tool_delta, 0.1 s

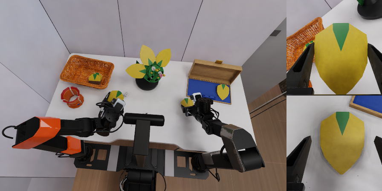R 281 843 379, -12 69 72, 99 0 16, 89. L -124 708 354, 15 31 94, 80 53 -30, 73. Camera 889, 1 89 46, 100 -1 0

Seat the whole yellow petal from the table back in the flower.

R498501502500499500501 L500500500500500500486
